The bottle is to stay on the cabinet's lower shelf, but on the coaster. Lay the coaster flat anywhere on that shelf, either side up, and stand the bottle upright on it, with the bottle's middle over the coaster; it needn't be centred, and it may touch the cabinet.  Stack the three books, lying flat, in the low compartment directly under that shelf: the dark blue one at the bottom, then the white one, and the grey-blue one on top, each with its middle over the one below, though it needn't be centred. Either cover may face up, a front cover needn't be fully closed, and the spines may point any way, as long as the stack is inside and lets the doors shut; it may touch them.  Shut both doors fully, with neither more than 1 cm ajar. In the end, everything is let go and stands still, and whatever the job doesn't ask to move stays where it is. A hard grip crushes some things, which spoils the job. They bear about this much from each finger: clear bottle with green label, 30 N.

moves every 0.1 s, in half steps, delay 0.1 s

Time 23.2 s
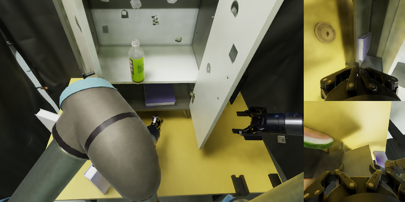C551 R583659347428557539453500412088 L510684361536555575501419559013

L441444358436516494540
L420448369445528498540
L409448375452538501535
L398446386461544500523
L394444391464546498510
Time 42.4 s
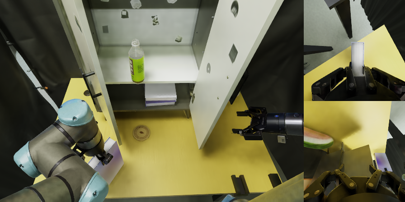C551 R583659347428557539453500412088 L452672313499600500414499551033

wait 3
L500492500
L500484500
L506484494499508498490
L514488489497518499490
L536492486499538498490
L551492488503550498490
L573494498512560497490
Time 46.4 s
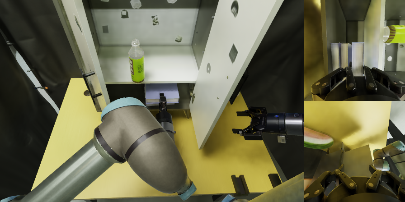C551 R583659347428557539453500412088 L513675396497504600500400504033

L498508504
L500504500
L500504500
L500504500
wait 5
L500502500500500500540
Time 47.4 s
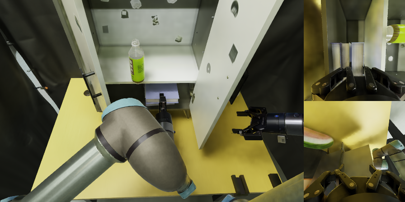C551 R583659347428557539453500412088 L513676397498504600500400504033

L500504500500500500540
L500504500500500500540
L502502499502500499534
L501500486502500499521
L502500471500500500507
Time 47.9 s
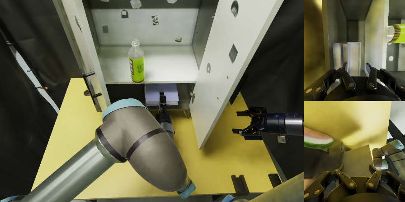C551 R583659347428557539453500412088 L513676396497504600500400504075

L503500450
L504494440
L505498446499500498460
L504500460499500498460
L503502482497500499460
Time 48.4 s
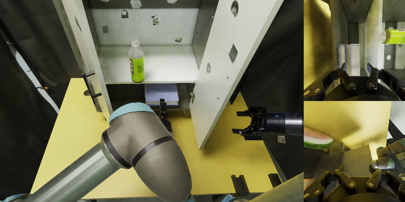C551 R583659347428557539453500412088 L513678385497506600501400506058

L503502489497500499460
L502500503499500498460
L503498512501500497465
L502496522501500497478
L500500523500500500495
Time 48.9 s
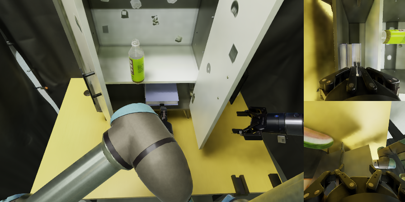C551 R583659347428557539453500412088 L513678386497506600501400506001

L499500531
L500500535
L499500542
L498500540
L500500539
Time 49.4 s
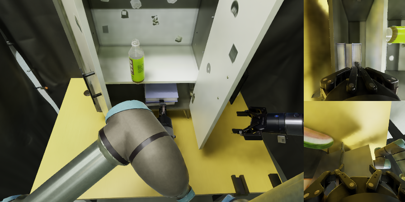C551 R583659347428557539453500412088 L513678394498506600501400506000

L500498535
L501498525
L499500517
L500500507
hold
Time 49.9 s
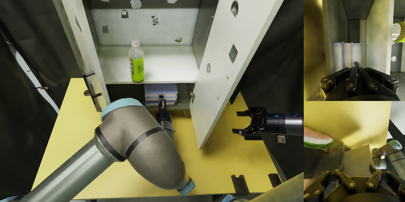C551 R583659347428557539453500412088 L513678400498506600501400506000

hold
hold
L501496483
L501494467
L502492452498500501500
L500490453
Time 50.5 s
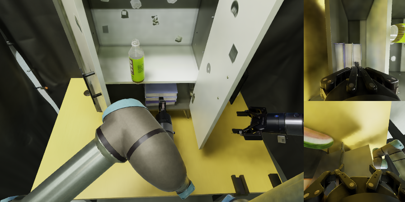C551 R583659347428557539453500412088 L513678395497507600501400507000

L494512462490504518500
L486536469483506534500
L474568476473510556540
L464584475469510565540
L457592474463514571540
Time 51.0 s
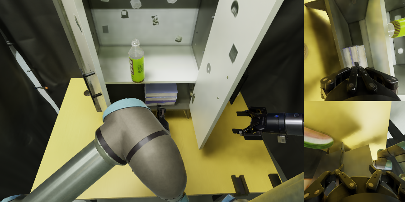C551 R583659347428557539453500412088 L509689387498522598532408521013

L454590474461516572540
L451588473458518571540
L450588471457520569530
L445582470456522568518
L443578471457524565505
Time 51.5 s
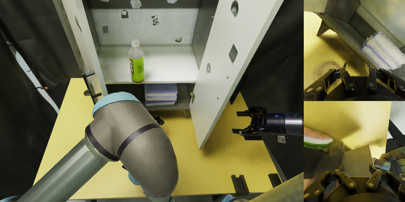C551 R583659347428557539453500412088 L497711381491550586579451537069

L444570475460524561500
L448566482461522556500
L455552499467518543500
L463542512474514531500
L472528540486508515500
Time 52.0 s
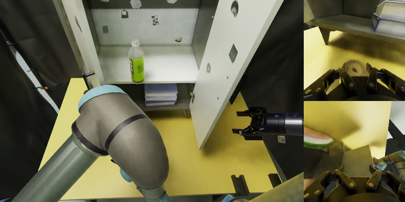C551 R583659347428557539453500412088 L485725378480567571595497530070

L475524556493504509500
L482518555
L488512539500500500500
L495504519
L498502508
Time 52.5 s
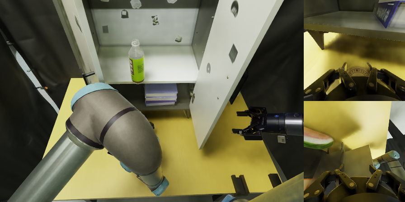C551 R583659347428557539453500412088 L481729388478569569596501529070

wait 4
L501500502
L501502502
L502504503
L500504504
L500504504
L499504503
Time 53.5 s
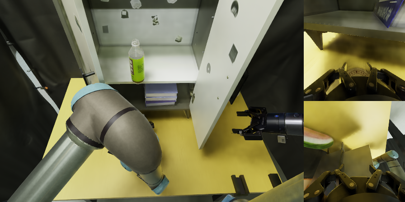C551 R583659347428557539453500412088 L481729389479569570596501529070

L499506503
L500504504
L500504504
L500504504
L499506503
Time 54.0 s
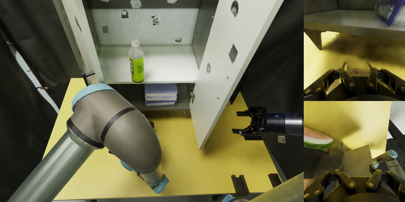C551 R583659347428557539453500412088 L482730389479569570596501529070

L499504503
L501504502
L501504502
L501504502
hold
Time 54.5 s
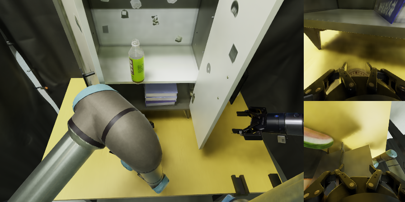C551 R583659347428557539453500412088 L482731390479569569596501529070

L500502500
L500504500
hold
hold
L500500500
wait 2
L500498500
L499496498
L499494498
L499494498
L501496502
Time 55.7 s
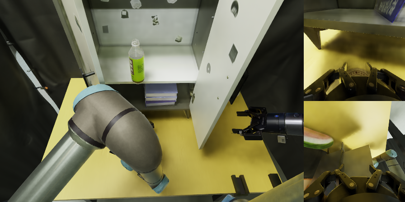C551 R583659347428557539453500412088 L481731390478569569596501529070

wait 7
L502498492
L505496485501500497500
L509496476
L511498475
L511500468
L510500466
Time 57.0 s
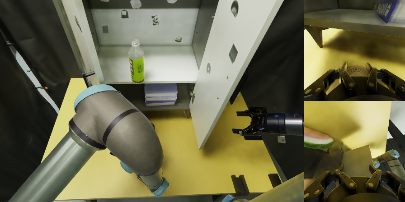C551 R583659347428557539453500412088 L483731385479569570596500529070

L512500458500502500500
L515500454
L517500446
L517498443
L519498438
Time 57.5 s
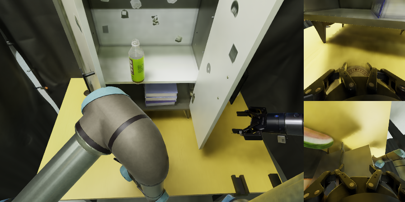C551 R583659347428557539453500412088 L486731374480569570596500528070

L521500437500502500500
L520500435
L520500435
L519500433
L520500435
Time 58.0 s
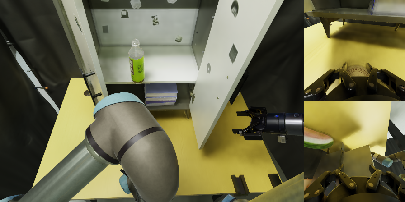C551 R583659347428557539453500412088 L490731360480569570596500527070

L519500433500502500500
L520500435
L519500433
L520500435
L517500434
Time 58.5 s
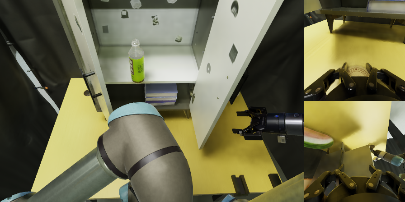C551 R583659347428557539453500412088 L495731345481569570596500527070

L517500434
L517498434
L519500433
L520500435
L520500435500502500500
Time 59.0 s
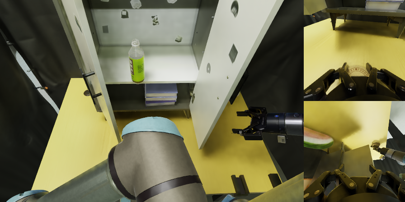C551 R583659347428557539453500412088 L499731330481569570596500527070

L518498436
L517500434
L515500440
L516502444
L512500453
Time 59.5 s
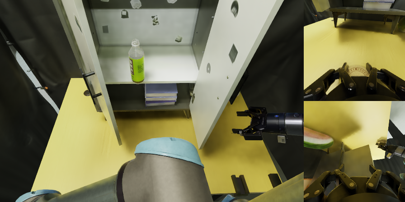C551 R583659347428557539453500412088 L502730316482569570597500526070

L511502456
L507502465
L507502473
L504492486
L501482495
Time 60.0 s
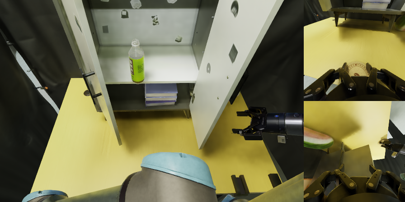C551 R583659347428557539453500412088 L504730309482569570597500526070

L497472495502510511500
L495470487506520522500
L497468472511538542500
L499466463514548555500
L502464452516552567490
